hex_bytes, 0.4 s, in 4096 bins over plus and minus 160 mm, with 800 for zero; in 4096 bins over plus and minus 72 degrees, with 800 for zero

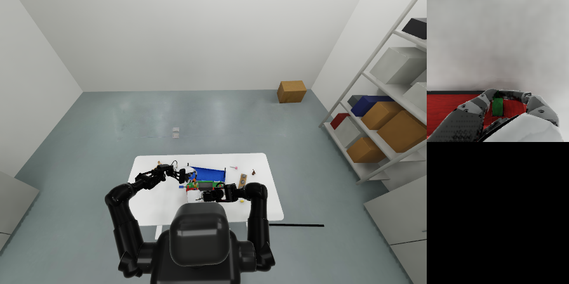R -105 1099 381, 0 98 18, -100 0 -2, 2, tips -1 133 189, -1 159 210, -15 121 160, -37 126 155, -59 132 151. L -108 987 479, 55 76 -34, 53 0 85, 14, tips 6 110 200, 7 160 212, 18 115 159, 40 119 155, 62 123 151. Camera 1141, 1 77 63, 100 -2 0

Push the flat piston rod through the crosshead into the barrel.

7B2801804800800800FA7800800800800800800800800800800800800800800800800800800800800800FFF800800800800800800800800800800800800800800800
